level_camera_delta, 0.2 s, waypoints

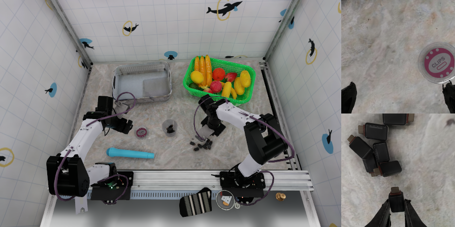R 155 928 402, 0 100 0, -71 0 70, 15. L -286 873 436, 17 91 36, 91 0 -42, 92. Camera 971, -5 87 49, 100 5 0

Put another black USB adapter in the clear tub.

R466428500500505499485 L500500500500500500501
